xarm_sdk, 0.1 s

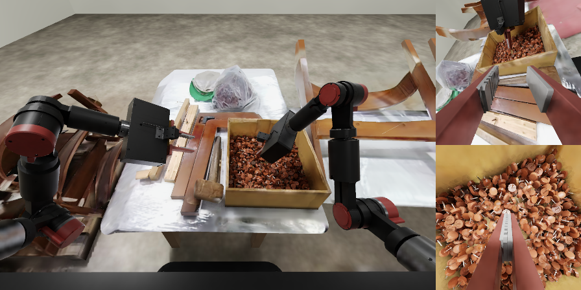R 521 -143 88, 21 34 -91, 89 -45 4, 0. L 455 80 211, 27 -76 -58, -91 0 -42, 32. Base. Head 0 47. Camera 104 -1 580, 68 1 -73, 0 -100 -1
right.set_servo_cartesian([521.2, -142.6, 88.3, 177.4, -23.7, 64.5])
right.set_gripper_position(1)
left.set_servo_cartesian([455.3, 80.0, 210.9, -144.1, -43.9, -116.5])
left.set_gripper_position(393)
base.move(0.0, 0.0, 0.0)
head.move(0.0, 46.9)

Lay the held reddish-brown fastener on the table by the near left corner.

right.set_servo_cartesian([523.7, -124.9, 123.1, 171.0, -29.2, 73.6])
right.set_gripper_position(0)
left.set_servo_cartesian([455.4, 80.0, 210.9, -144.0, -43.9, -116.5])
left.set_gripper_position(377)
